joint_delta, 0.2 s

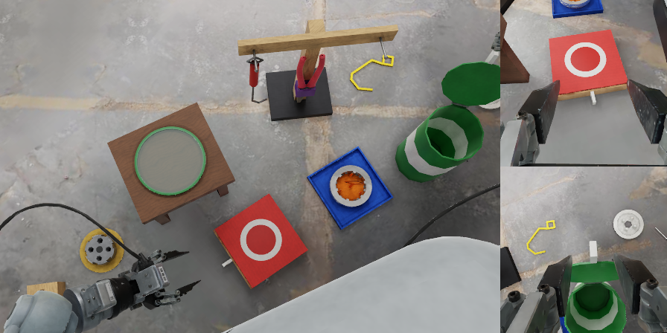R joints -132 24 92 119 132 -35 62, 321 -561 404, 33 -27 -90, -63 -77 0, 38. L joints 84 -29 -8 -108 -9 -5 49, 204 123 222, 0 -77 -64, -100 0 0, 59. Camera 123 30 1200, 22 -10 -97, -40 -92 0

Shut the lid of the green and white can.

R497485466479474519469492 L500500500500500500500501
